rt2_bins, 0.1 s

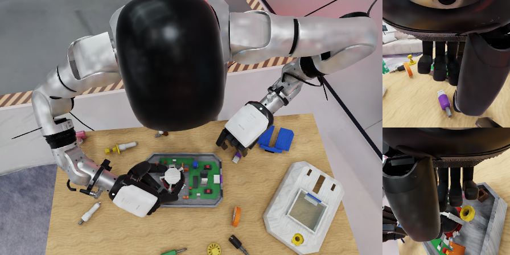R 154 -44 236, -52 68 -51, 80 61 -1, 44, tips 5 82 206, -10 178 199, -14 78 131, -32 80 122, -51 87 115. L 74 153 222, -22 -14 -97, -38 92 -4, 37, tips -56 -91 194, -71 -176 185, -50 -79 119, -66 -79 108, -83 -84 96. Camera 295 -6 895, -39 5 -92, 13 99 0

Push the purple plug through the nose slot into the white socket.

0 128 128 128 128 128 128 206 128 128 128 128 128 128 128 128 128 128 128 128 128 128 128 129 127 128 125 128 142 139 128 129 128 128 127 128 128 128 128 128 128 128 128 128 128
